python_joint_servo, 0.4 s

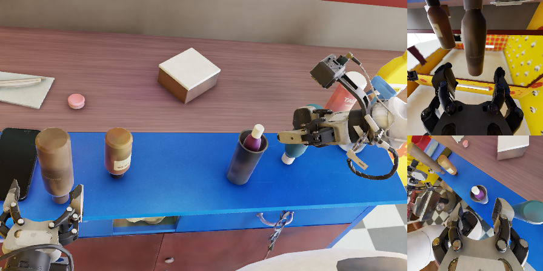R joints -42 -27 54 -121 -2 6 57, 432 -134 1068, 44 65 -62, 67 -70 -25, 68. L joints 123 -96 -105 -127 -94 24 -8, 362 277 1002, 99 -15 2, 15 99 1, 87. Camera -1 198 1588, 61 -25 -75, -15 -97 19
right.servo_j([-0.730, -0.470, 0.950, -2.104, -0.031, 0.103, 0.999])
right.gripper.move(0.068)
left.servo_j([2.152, -1.680, -1.828, -2.222, -1.644, 0.417, -0.134])
left.gripper.move(0.087)

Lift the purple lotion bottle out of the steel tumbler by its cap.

right.servo_j([-0.584, -0.671, 0.795, -1.932, -0.263, -0.212, 1.090])
right.gripper.move(0.066)
left.gripper.move(0.088)
